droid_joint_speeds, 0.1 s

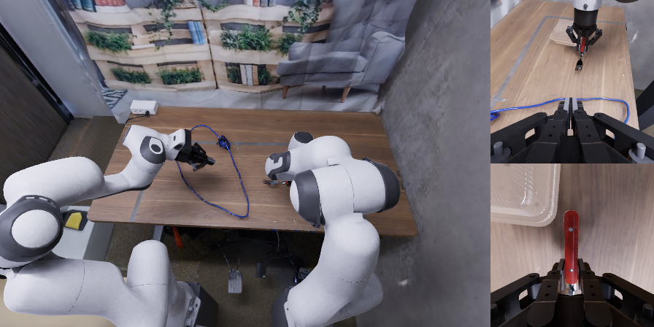R joints 18 17 -11 -136 10 153 43, 506 -198 57, 0 2 -100, -100 -1 0, 15. L joints 100 36 -97 -143 -23 142 56, 488 148 236, 13 -76 -64, -99 -17 0, 1. Camera -92 -20 1096, 55 2 -83, 4 -100 -1

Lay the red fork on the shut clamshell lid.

[-0.15, -0.11, -0.03, 0.22, -0.02, -0.31, -0.52, 1.00, 0.00, 0.00, 0.00, 0.00, 0.00, 0.00, 0.00, 0.99]
